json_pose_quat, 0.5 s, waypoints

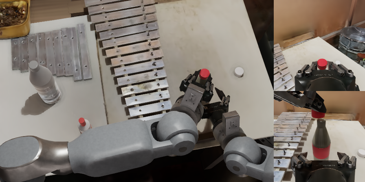R 536 -234 100, 86 6 -51, 7 -100 1, 88. L 546 -220 226, 69 -50 -52, -58 -81 0, 29. Camera 154 48 1153, 37 -6 -93, -16 -99 0
{"right": {"position": [0.536, -0.234, 0.100], "rotation": [0.016, -0.868, -0.034, -0.496], "gripper": 0.088}, "left": {"position": [0.546, -0.220, 0.226], "rotation": [0.148, 0.831, -0.268, 0.465], "gripper": 0.029}}

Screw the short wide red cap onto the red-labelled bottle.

{"right": {"position": [0.548, -0.232, 0.094], "rotation": [0.018, -0.867, -0.034, -0.497]}, "left": {"position": [0.552, -0.226, 0.217], "rotation": [0.148, 0.831, -0.268, 0.464], "gripper": 0.000}}
